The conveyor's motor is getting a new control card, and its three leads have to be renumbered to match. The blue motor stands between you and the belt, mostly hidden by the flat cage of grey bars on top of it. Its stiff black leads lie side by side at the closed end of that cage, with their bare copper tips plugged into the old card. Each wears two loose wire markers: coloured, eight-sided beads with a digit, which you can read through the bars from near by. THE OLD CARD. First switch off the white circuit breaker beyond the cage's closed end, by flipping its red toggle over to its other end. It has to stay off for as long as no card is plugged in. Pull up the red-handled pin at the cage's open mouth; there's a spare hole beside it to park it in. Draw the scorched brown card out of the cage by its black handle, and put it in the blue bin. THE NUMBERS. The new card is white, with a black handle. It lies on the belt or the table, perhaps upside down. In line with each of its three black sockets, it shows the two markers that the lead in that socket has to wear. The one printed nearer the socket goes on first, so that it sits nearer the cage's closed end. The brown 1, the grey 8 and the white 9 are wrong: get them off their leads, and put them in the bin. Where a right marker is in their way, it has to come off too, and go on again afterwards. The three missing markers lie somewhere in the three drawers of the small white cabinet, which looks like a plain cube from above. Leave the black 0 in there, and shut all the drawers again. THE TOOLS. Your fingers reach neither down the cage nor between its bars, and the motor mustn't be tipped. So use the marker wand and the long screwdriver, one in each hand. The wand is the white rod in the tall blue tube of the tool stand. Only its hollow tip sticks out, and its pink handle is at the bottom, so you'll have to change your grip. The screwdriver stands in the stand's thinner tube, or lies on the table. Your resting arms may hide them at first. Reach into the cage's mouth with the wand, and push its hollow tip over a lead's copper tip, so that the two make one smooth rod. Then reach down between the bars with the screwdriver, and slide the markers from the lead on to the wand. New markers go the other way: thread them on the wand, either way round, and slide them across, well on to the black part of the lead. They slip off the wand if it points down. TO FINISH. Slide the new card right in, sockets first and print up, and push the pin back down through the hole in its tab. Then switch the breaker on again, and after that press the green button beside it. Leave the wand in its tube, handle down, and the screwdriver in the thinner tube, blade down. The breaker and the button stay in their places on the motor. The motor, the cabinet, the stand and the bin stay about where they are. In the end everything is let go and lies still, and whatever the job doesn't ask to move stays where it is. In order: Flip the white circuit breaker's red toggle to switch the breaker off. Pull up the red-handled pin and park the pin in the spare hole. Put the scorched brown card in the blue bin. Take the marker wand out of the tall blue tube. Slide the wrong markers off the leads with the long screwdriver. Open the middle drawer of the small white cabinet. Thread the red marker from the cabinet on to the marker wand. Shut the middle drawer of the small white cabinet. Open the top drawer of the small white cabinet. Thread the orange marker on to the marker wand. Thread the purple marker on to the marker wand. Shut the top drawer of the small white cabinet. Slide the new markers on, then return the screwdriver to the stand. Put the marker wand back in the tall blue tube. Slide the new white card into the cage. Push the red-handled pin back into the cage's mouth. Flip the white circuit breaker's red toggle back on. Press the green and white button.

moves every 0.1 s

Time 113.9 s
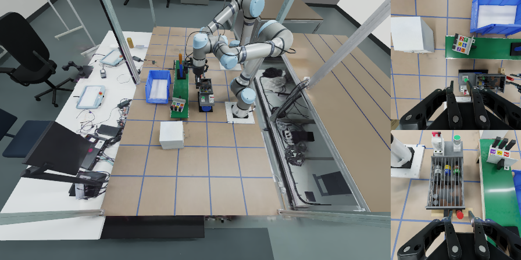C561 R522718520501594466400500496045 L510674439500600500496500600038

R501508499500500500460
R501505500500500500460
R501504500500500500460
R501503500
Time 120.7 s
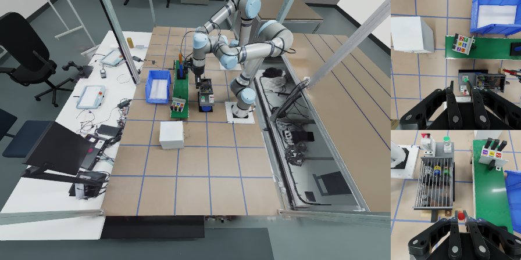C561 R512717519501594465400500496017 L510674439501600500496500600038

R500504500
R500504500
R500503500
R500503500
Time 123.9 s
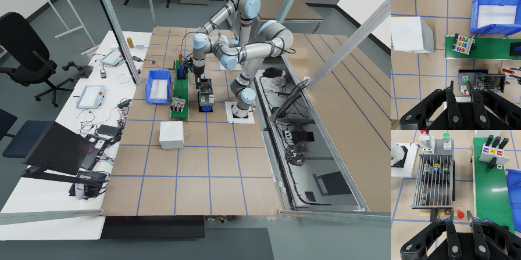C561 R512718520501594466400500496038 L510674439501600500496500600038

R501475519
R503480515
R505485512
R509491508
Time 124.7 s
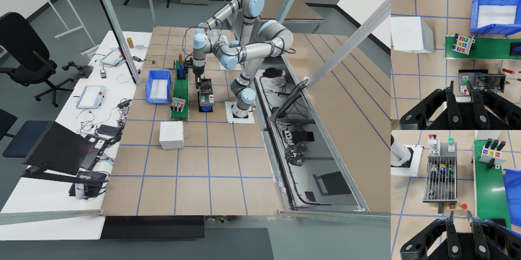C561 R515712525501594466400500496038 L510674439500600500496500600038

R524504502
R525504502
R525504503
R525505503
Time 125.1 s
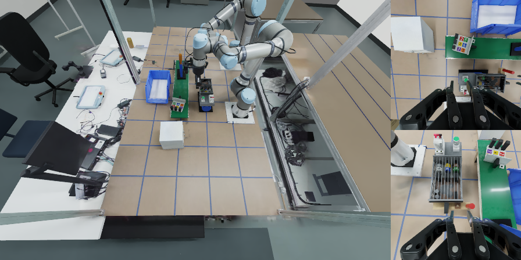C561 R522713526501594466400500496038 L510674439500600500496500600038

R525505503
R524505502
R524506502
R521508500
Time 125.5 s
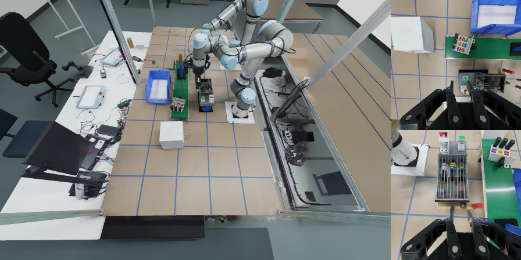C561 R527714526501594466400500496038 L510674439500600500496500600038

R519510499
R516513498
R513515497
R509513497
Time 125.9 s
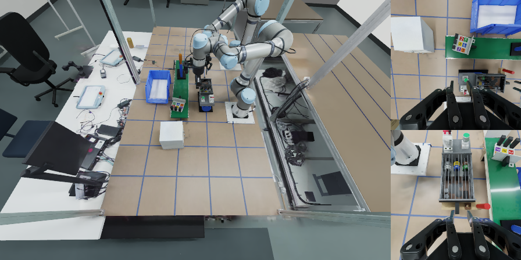C561 R531716526501594466400499496038 L510674439500600500496500600038

R507514497
R505514496
R504514496
R504514496
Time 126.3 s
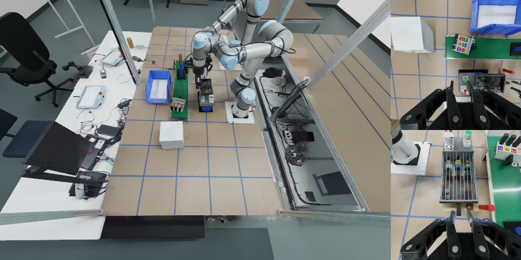C561 R532719525501594466400499496038 L510674439500600500496500600038

R503514497
R503513497
R502512498
R502511498
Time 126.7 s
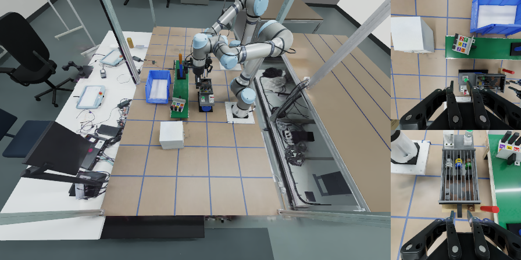C561 R533721524501594466400499496038 L510674439500600500496500600038

R502511498
R502510498
R501510499
R501509499
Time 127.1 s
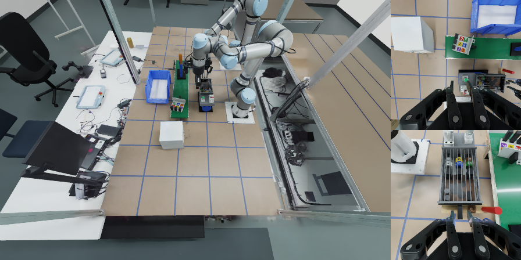C561 R533723524501594466400499496038 L510674439500600500496500600038

R501508499
R501507499
R501507499
R501507499
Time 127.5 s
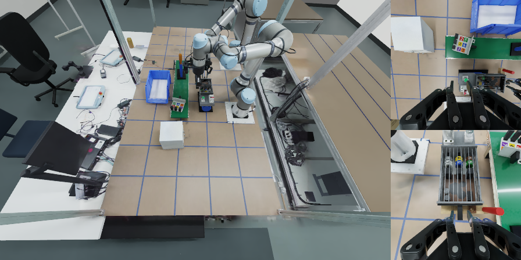C561 R533724523501594466400499496038 L510674439500600500496500600038

R501507500
R501507500
R502507500
R502506499
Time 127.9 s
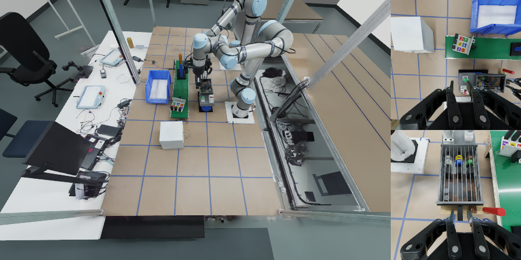C561 R533725523501594465400499496038 L510674439500600500496500600038

R502506499
R501506499
R501507499
R501507500
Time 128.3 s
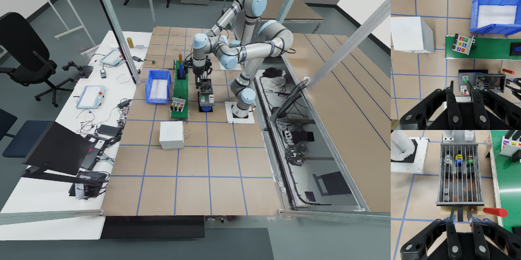C561 R533726523501594465400499496038 L510674439500600500496500600038

R501506500
R501504500
R501503500500500499462
R501503500500500499462
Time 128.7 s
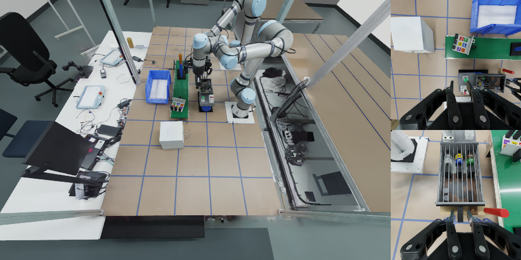C561 R533727523501594466400499496038 L510674439500600500496500600038

R501503500500500499462
R501502500
R501501500500500500472
R501500501500500500486
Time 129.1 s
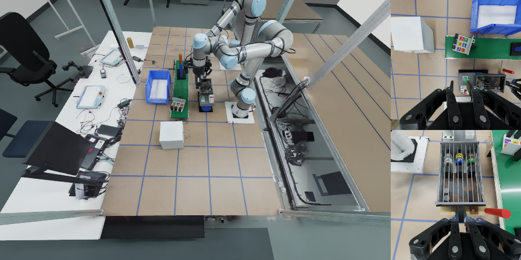C561 R533728523501594465400500496015 L510674439500600500496500600038

R501500501500500500486
R501500501500500500486
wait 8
R500500504
R500500508
R500500513
R499500517
R499500520
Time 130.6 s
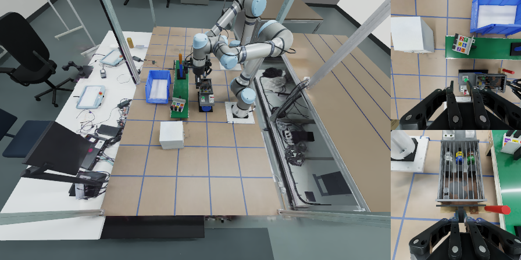C561 R533728525501594465400500496015 L510674439500600500496500600038

R499500522
R499499524
R499499525
R499499526
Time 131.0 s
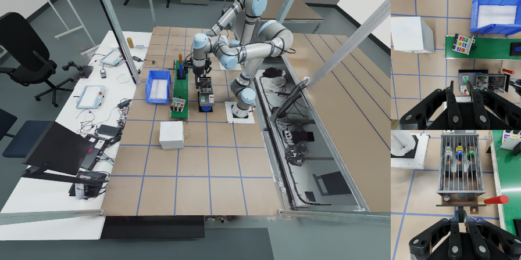C561 R533728530502594465400500496015 L510674439500600500496500600038

R499499526
R499499525
R499498525
R498498525
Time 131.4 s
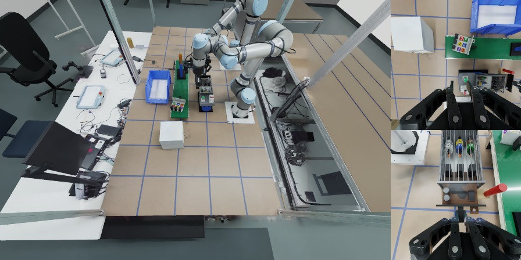C561 R533728536502594466400500496015 L510674439500600500496500600038

R498498525
R498498525
R498498525
R499498525
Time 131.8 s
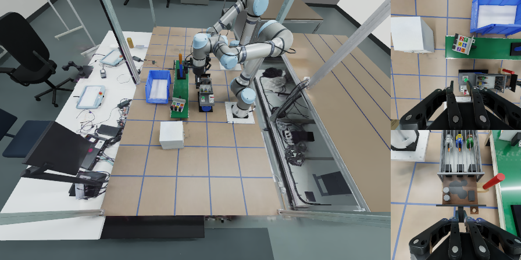C561 R533728542502594466400500496015 L510674439500600500496500600038

R499498525
R499498525
R498498525
R498497523
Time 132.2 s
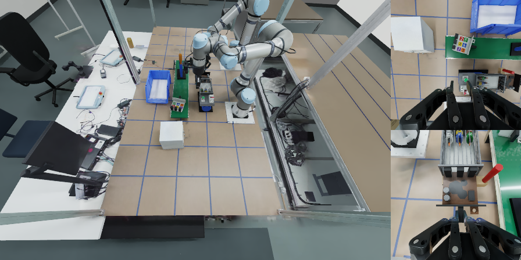C561 R532728548502594466400500496015 L510674439500600500496500600038

R498497521
R499494517
R499492513
R499470511
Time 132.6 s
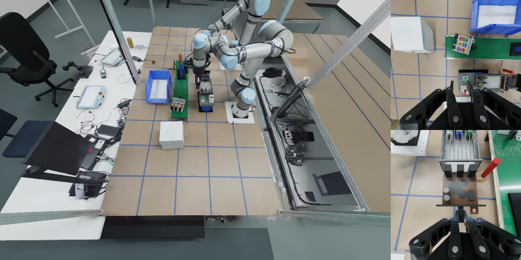C561 R532727553502594466400501496015 L510674439500600500496500600038

R499450509
R498433508
R498423508
R496429506
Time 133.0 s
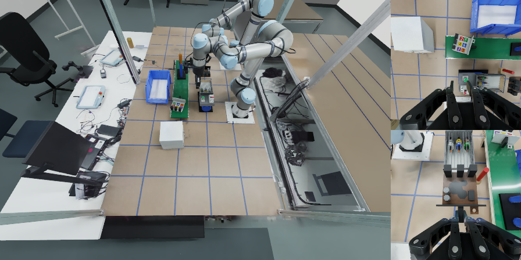C561 R532714555502594466400501496015 L510674439500600500496500600038

R495437504
R490444500
R486449498500499501490
R476441493500498501490
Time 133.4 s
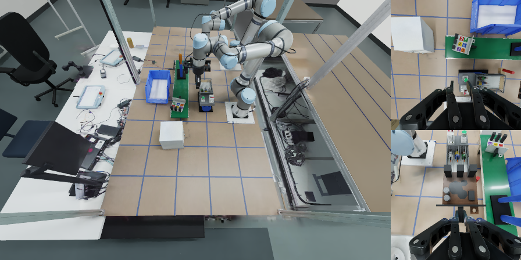C561 R530700555502594466400501496015 L510674439500600500496500600038

R467432489500496501490
R460424486500496501490
R468439488500496500490
R466435487500496500490
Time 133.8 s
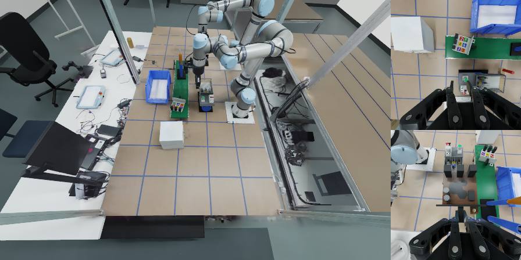C561 R522685553503594466400500493015 L510674439500600500496500600038

R464433486500496500490
R460425484500496501490
R456419483500495501490
R466436487500496501490
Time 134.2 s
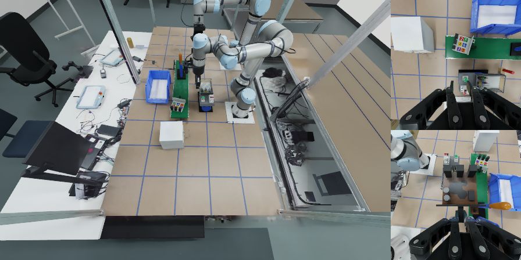C561 R513668549504594466401501490015 L510674439500600500496500600038

R465435487500496501490
R475453490
R483467493
R490480496
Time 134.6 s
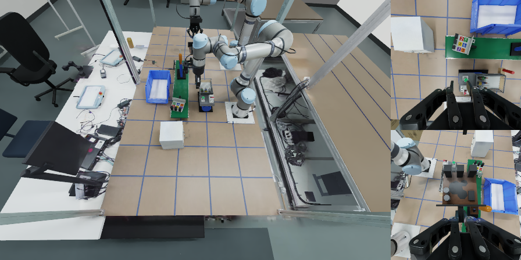C561 R506657547505594466401500487015 L510674439500600500496500600038

R495489498
R498493499
R499496499
R500497500
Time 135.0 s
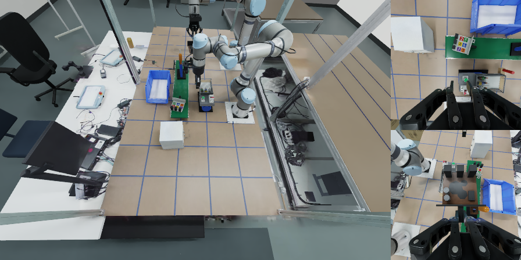C561 R505655546505594466401500487015 L510674439500600500496500600038

hold
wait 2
R496501499
R483503495
R463507489
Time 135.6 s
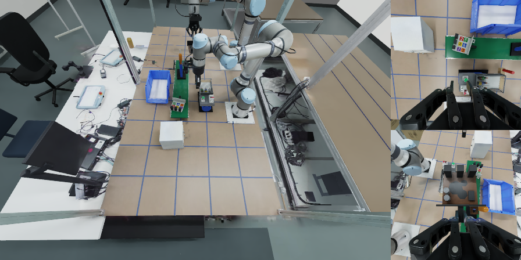C561 R504654546504594466401500487015 L510674439500600500496500600038

R438514481
R415524474
R395536467
R380551461
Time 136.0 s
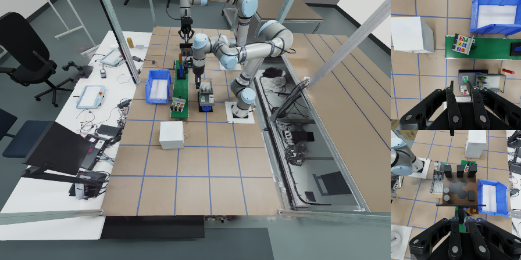C561 R486659540504594466401500487015 L510674439500600500496500600038

R404545468
R399557465
R397571463
R419560470
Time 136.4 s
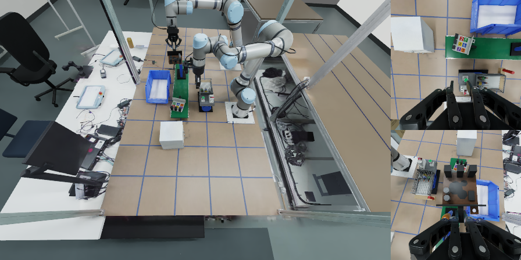C561 R461672532504594466401500487015 L510674439500600500496500600038

R414574467
R414586465
R433571472
R433581471
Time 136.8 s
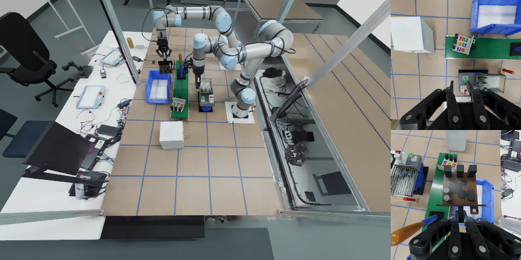C561 R443687525504594466401500487015 L510674439500600500496500600038

R438585472
R442587473
R450582476
R463566482
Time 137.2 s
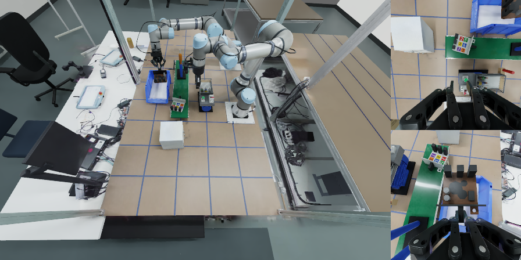C561 R427708518504594466401500487015 L510674439500600500496500600038

R476546488
R487528493
R493516496
R497509498
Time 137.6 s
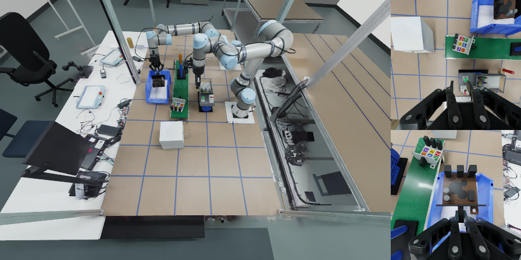C561 R423716516504594466401500487015 L510674439501600500496500600038

R498505499
R499503499
R499502500
hold
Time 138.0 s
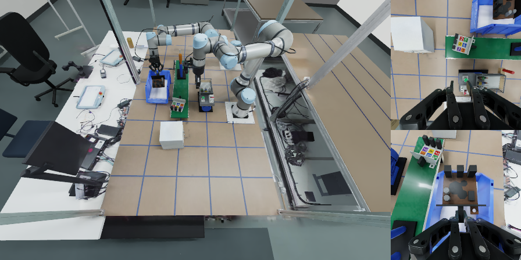C561 R423717516504594466401500487015 L510674439501600500496500600038

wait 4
R501505500 L500500503497508500500
R501511501 L499500506494516500500
R501516501 L498500509491523500500
R501520501 L497501511489527500500
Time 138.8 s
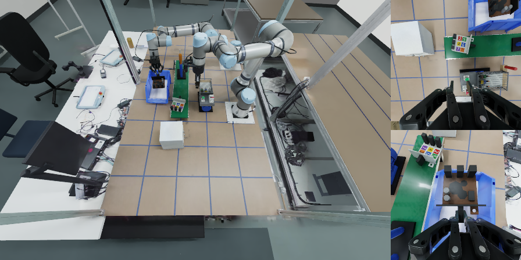C561 R423720516504594466401500487015 L510674440500600496506504600038

R501521501 L497500513488529500500
R500521501 L497500513487530500500
R500522501 L497500513487531499500
R500522502 L497499513487531499500
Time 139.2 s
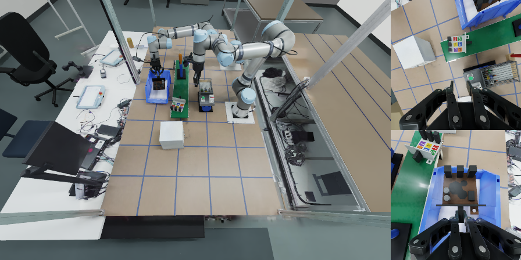C561 R423725516504594466401500487015 L509674443498599486530514594038

R500524502500501500490 L496499513487531499500
R501525502 L496499514487531499500
R501525502 L496499514487531500500
R501525502 L496500514487531500500
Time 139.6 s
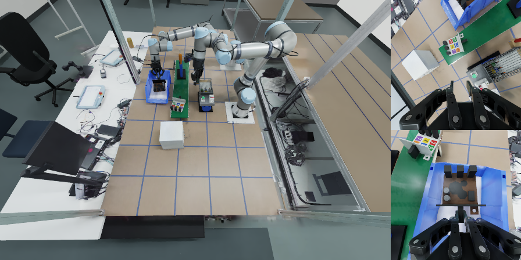C561 R423730516504594466401499487015 L508674446494597476553523581038

R501525502 L496500514487531500500
R501525502 L496500514487531499500
R501525502 L496499514487531499500
R501525502 L497499514487531499500
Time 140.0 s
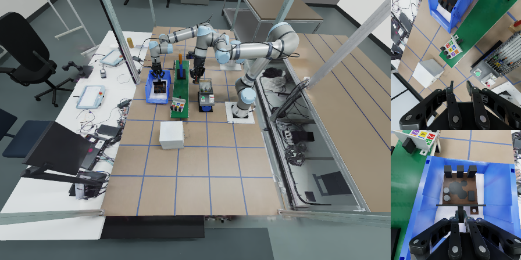C561 R423736516504594466401499487015 L507674449488594468572530562038

R501525502 L497499514487531499500
R500525502 L497499514487531499500
R500520501 L496499514487531499500
R500514501 L496499514487531500500
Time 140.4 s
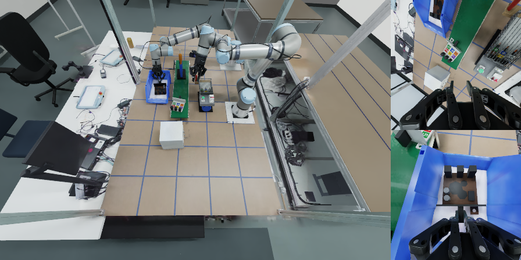C561 R423741517504594466401500488015 L507674453479591463585535538038

R500509501500501499522 L496499514487531500500
R501505501500501499522 L496499514488531500500
R500497503500501499522 L497499512490526500500
R500490505500501500522 L498499509492520499500
